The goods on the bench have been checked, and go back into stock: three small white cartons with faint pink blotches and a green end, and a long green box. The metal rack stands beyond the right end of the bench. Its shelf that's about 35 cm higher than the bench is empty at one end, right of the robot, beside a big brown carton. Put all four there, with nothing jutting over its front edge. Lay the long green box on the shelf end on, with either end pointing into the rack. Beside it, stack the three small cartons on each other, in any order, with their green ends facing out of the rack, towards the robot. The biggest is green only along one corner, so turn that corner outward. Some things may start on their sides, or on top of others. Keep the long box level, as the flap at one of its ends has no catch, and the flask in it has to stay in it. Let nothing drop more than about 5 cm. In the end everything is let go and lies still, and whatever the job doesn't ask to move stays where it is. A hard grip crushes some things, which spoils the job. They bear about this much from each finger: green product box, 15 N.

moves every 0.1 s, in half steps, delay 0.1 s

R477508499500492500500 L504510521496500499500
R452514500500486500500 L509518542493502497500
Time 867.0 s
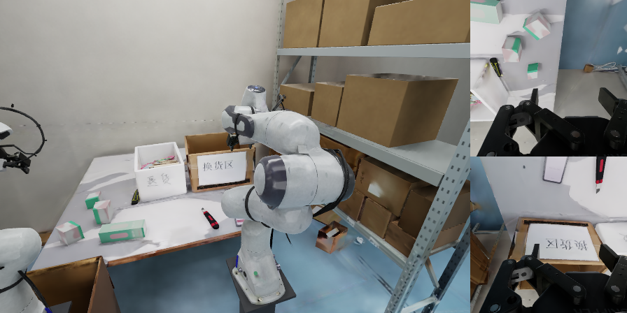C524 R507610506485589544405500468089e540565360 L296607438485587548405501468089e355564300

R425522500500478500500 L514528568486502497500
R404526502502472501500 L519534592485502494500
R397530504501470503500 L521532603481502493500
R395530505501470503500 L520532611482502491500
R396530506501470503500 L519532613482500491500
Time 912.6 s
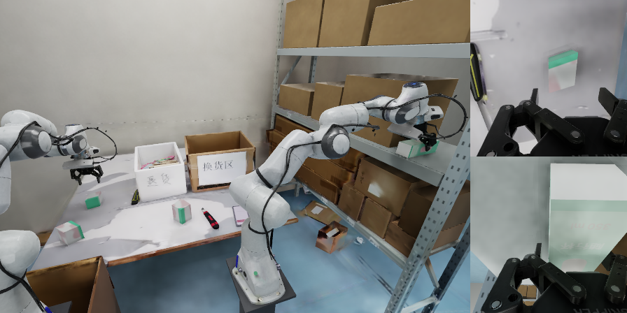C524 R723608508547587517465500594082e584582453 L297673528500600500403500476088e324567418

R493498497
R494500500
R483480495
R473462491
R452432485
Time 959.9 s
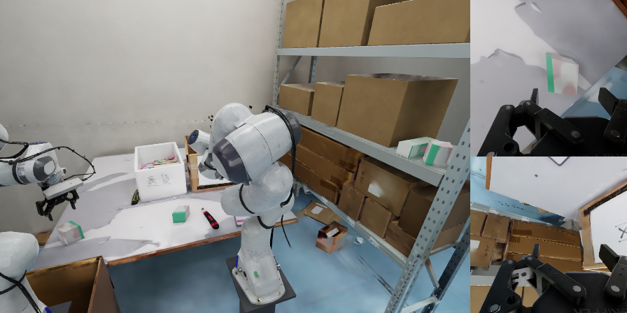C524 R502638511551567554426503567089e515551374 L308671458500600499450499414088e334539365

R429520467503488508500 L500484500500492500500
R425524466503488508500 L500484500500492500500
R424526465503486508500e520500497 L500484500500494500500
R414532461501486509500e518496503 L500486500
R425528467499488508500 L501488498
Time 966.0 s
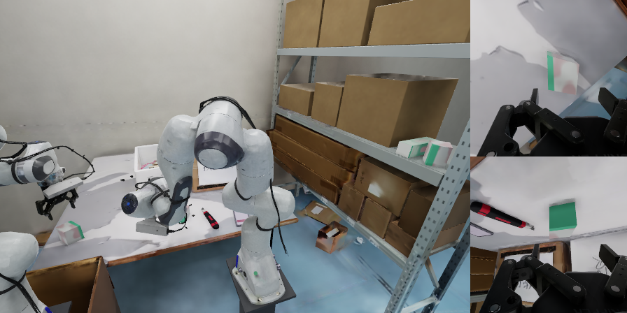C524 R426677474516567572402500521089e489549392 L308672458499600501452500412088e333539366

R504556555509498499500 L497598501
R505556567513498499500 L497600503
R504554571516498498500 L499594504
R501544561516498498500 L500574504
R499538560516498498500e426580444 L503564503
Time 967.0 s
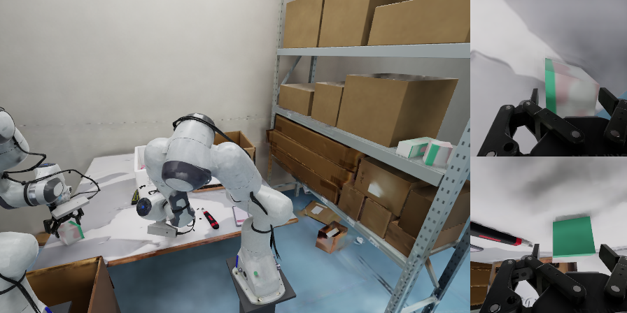C524 R430693488516568571402501521089e471561389 L308695457499600499452499412088e331543385

R493516534511498500500 L500524506
R494516532511498500500 L500524506
R492514529511498500500 L498522506
R493514527511498500500 L498518506
R492514529511498500500 L497514507
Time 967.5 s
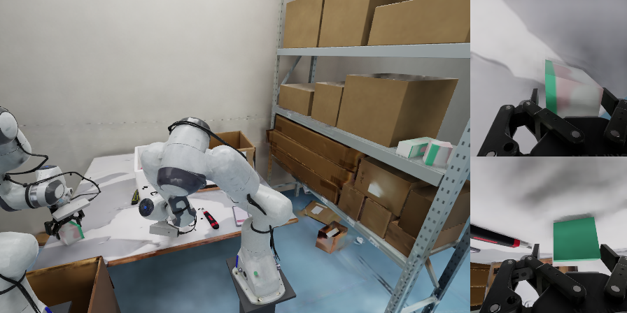C524 R430695491516568572402501521089e468564389 L308697457499600499452499412088e331544387

R493514527511498500500 L497512507
R492512525511500500500 L497510507
R492508520511500500500 L498510506
R491506518510498502500 L499510504
R491504516510498502500 L499506502
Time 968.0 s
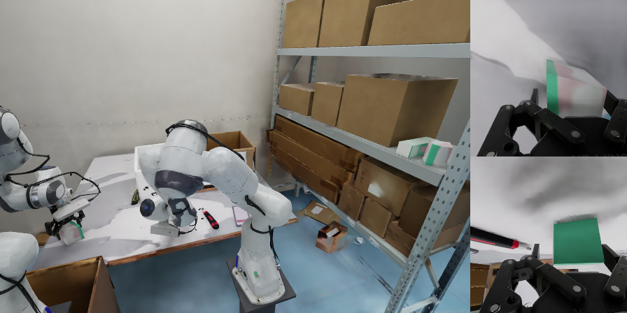C524 R430697493516568572402501521089e466566389 L308698458500600499452499412088e331545389

R491504516510500502500
R495504517511500500500
R497502514509500499500
R500502511507498499500 L498496499
R501500507 L499496497
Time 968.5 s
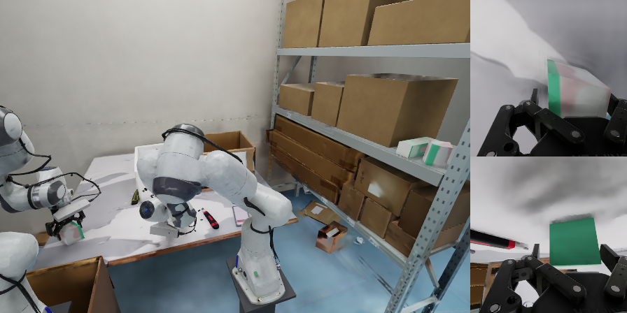C524 R429697494515565574402500521089e465569387 L308699458500600499452499412088e331545390

L501496498
R501496496 L501496498
R500496494 L501496498
R500496494 L501496498
R502496494 L501496498
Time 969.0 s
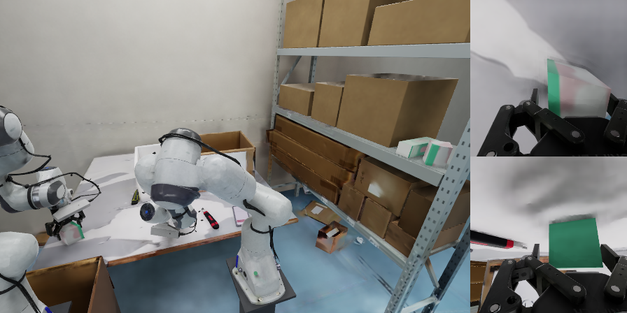C524 R429698495515564575402500520089e463571386 L307699458500600499452499412088e331545390

R503496497 L501496498
R503496497 L501496498
R505496498 L501496498
R505496498 L501496498
R503498497 L501496498
R504498495 L501496498
R504500495
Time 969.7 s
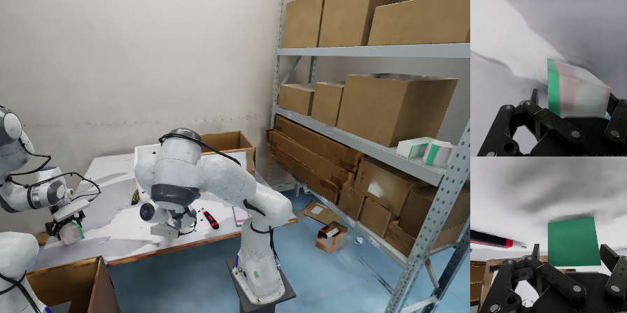C524 R429697495515564575402499520089e464571385 L307699459500600499452499412088e331545390

R504500495
R506500496 L501500496
R504500495 L502500494
R503500497 L502502494
L501500496
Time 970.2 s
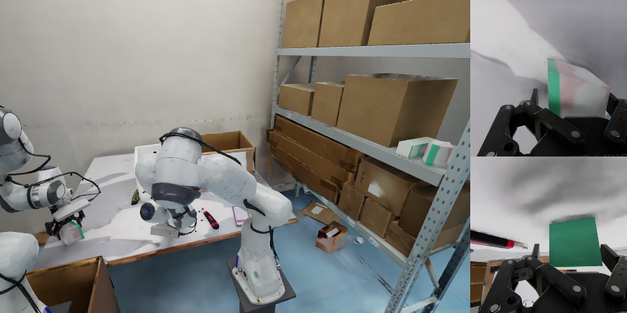C524 R429697494515565575402499520089e464571386 L307699458500600499452499412088e331545389

hold
hold
hold
hold
hold
hold
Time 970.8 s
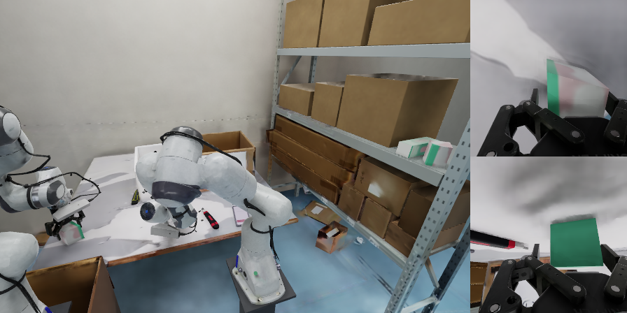C524 R430697494515565575402500520089e464570386 L307699458500600499452499412088e331545389

hold
R499498502500500500460 L500500500500498500460
R499498502500500500460 L500500500500498500460
R500500500500500500460 L500500500500498500460
R500500500500500500460 L500500500500498500460
R500500500500500500460 L501508496498498499460
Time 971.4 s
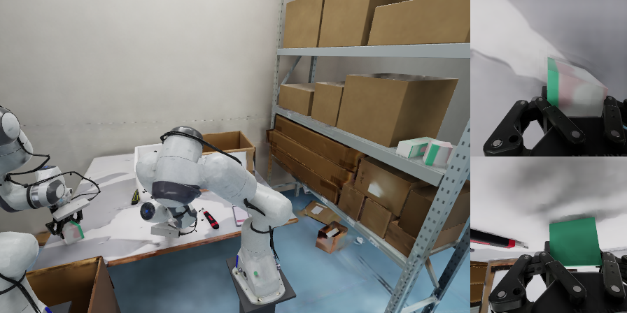C524 R430697495515565575402500520060e464570386 L307698458500600500452500412064e331545389

R500500500500500500460 L501506498498498499460
R500500500500500500460 L500506500500498500460
L500506500
R500476500 L500482500
R500452500 L500456500
R506410500 L507414503500504500490
R515382500 L512372507500508500490
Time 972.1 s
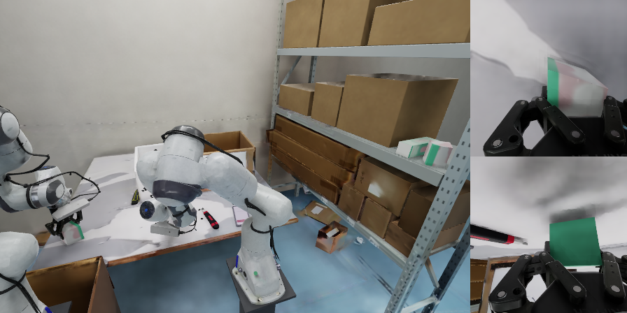C524 R429692496515563576402499520060e468566386 L308696458501600499453499412064e331544385

R537388500494504500490 L517378511502512501490
R556408499491508501490 L523398513503516503490
R570432502489510500490e590434517 L526432510503518503490
R557456504492508499490e563458508 L523462507502518505490
R555460509496506500490 L514482503500514504490
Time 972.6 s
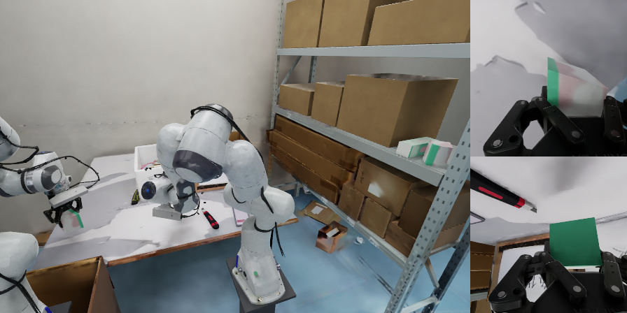C524 R438673499518564574403500524060e484553388 L312681460502600499447501415064e333540374

R550458514500506500490 L504488501500510504490
R549456518500506500490 L499488502500508504490
R543456517502506501490 L497488503500508504490
R533462515 L496488505500508504490
R525468512502506501490 L499488504501506503490
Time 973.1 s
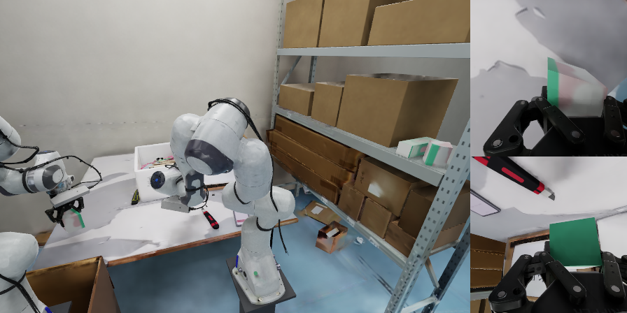C524 R448667501521565573404500528060e492549388 L313681459501600499445500417064e333540373

R519472512 L499488504
R513474512 L497490503
R511476511 L497492501
R509474510504504501490 L497496501
R509474510
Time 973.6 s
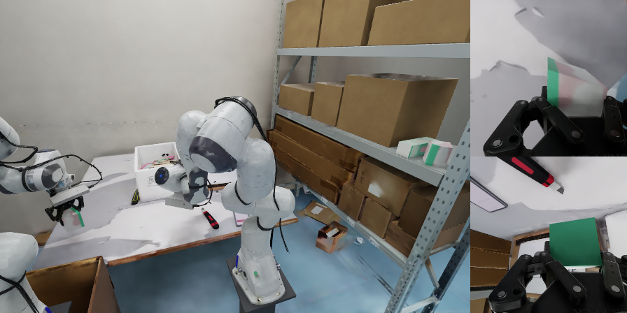C524 R452665503523565572405501530060e495548388 L313679460500600500443500418064e334540372

R507472509
R503474510
R499476508
R495476507
R493478506
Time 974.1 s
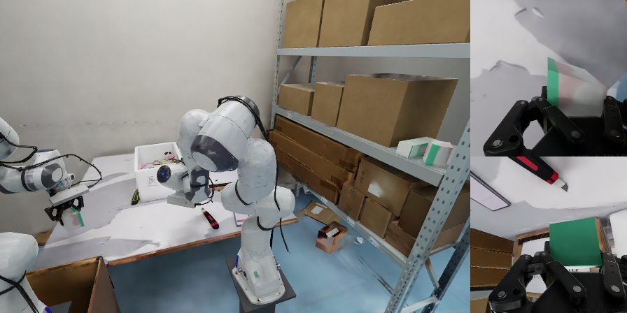C524 R454664504524566571405501531060e496548388 L313679460500600500443500418064e334540372

R493478506
R493478506
R495478507
R497480507
R497484507
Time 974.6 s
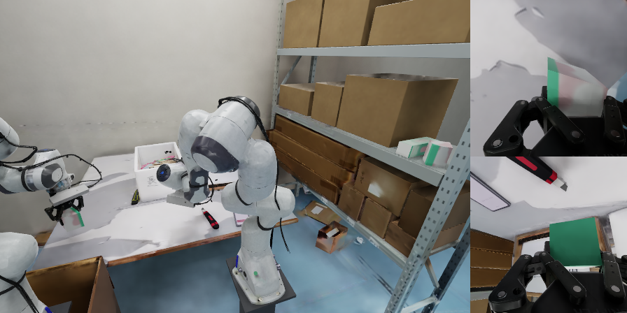C524 R454663503524566571405501531060e496548387 L313679460500600500443500418064e334540372

R498490506
hold
R498504499
R497508497
R497508497
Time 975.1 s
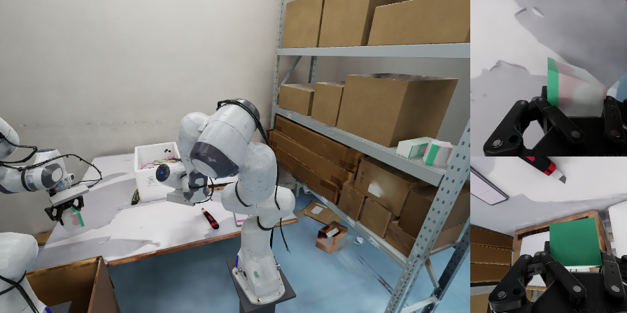C524 R453660505524563574405500531060e496550384 L313679460500600500443500418064e334540372

R499508497
R501508498
R501508498
R503506499
R503506499
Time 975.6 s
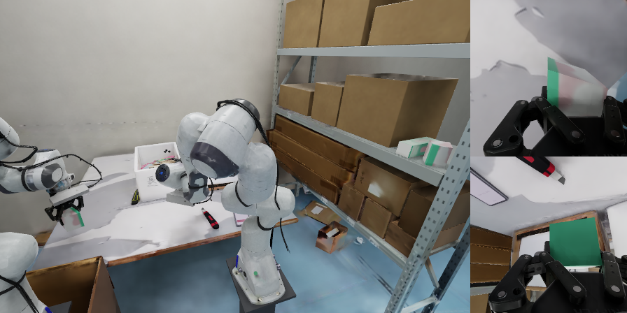C524 R453661504523564574405500531060e496550384 L313679460500600499443500418064e333540372

R502506501
R502504501
R500504500
hold
hold
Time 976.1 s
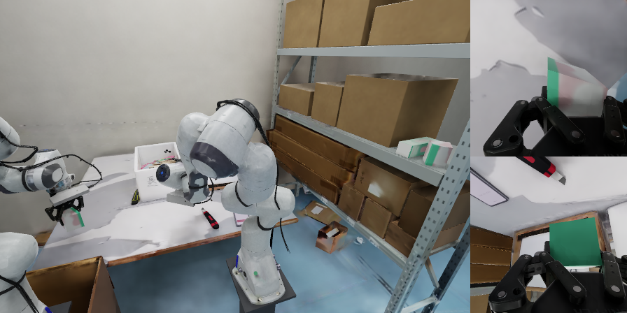C524 R453661504524564573405500531060e496549385 L312680460500600499443500418064e334540372

hold
R519492507497504501490 L514498503500508500490
R539480516497506501490 L527498507500516500490
R561466525497510501490 L542498513500524500490
R575456528500510500490 L552496515500530500490
R576452524500510500490 L554496515500532500490
R579446523503508499490 L554496515500532500490
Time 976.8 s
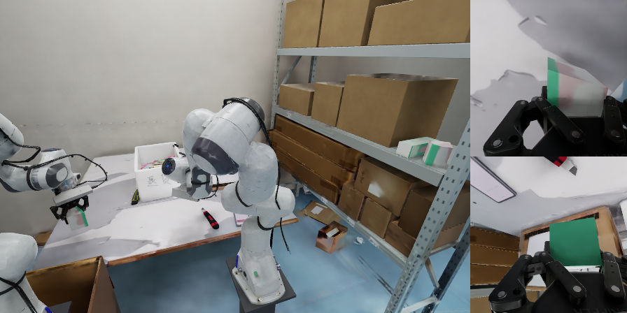C524 R463657509527566570407500537060e499548385 L319679462500600500433500426064e335540372

R583440525505510498490 L552496515500532500490
R586434526507510499490 L554498515500534500490
R571444518510508497490 L540498512500526500490
R571442518508508497490 L540498512498526499490
R573442517508508497490e530514458 L542498513498528499490
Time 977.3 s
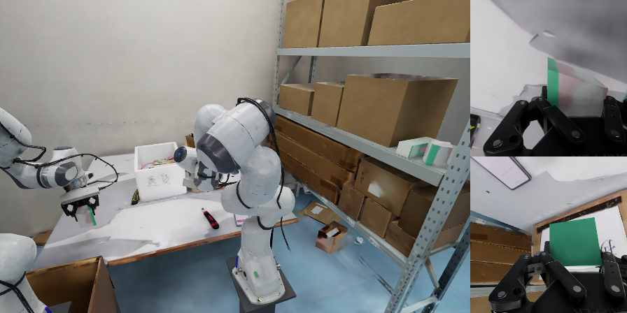C524 R476650515531567567409500542060e503548383 L329678465500600500420500440064e336540373

R584438521507510499490 L550498516498532499490
R571448516505508498490 L542500513500526500490
R573448517506508496490 L545500512500526500490
R575448517505508493490 L547500512498528499490
R584442521505510493490 L550498516498532499490
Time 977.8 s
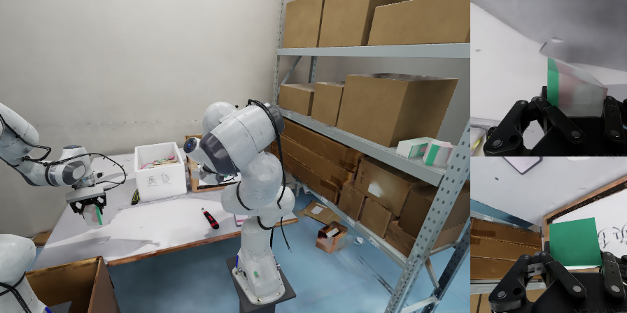C524 R487643520534567566412498547060e506548381 L337678467499600500410499455064e338540374

R576448515505508493490 L540498514498524499490
R581446520505510493490 L543498515500526500490
R584444521506510491490 L546500514500528500490
R594440525506512491490 L550498514498532499490
R578446521506510491490 L540500512498524499490
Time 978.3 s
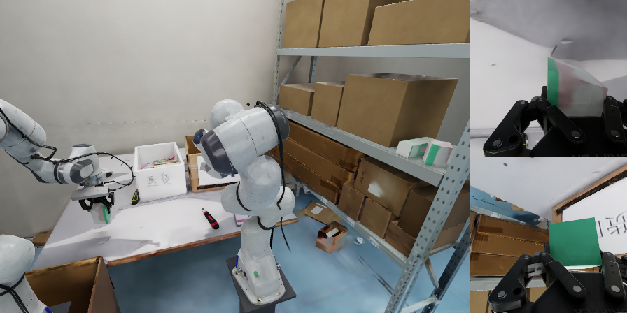C524 R500636524537567564415498552060e507549380 L345677470499600500404499472064e339540376

R580444521506510491490e512502492 L542498513498526499490
R581440524506510491490e512500496 L544498513499528497490
R590436528504512491490 L552498516499532497490
R577444523504510491490 L542500513499524497490
R582442522502510490490 L547500512498524499490
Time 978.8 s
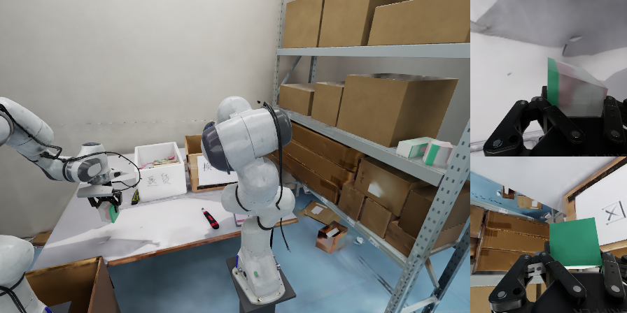C524 R512629529540567562418496557060e508548380 L353677472499600500401499490064e341541378

R585442519502512490490 L549500513498528499490
R596440519502512490490 L554498515498532499490
R582448516502510490490 L542498513500526500490
R584448512500512489490 L544498513500526500490
R586448511500512489490 L544498513498528499490
